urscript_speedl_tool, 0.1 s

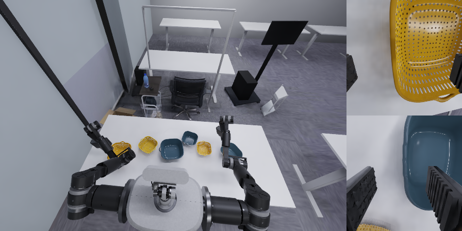R 504 1144 697, 32 94 -16, 45 -29 -84, 44. L -564 1147 604, 24 97 -3, 97 -24 -3, 80. Camera 1270, 1 75 66, 100 -2 0

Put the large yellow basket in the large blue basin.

speedl(in_tool([0.000, 0.000, 0.000, 0.00, 0.00, 0.00]), a=5) # right
rq_move(117) # right
speedl(in_tool([-0.014, -0.018, -0.005, -0.10, 0.08, 0.05]), a=5) # left
rq_move(0) # left
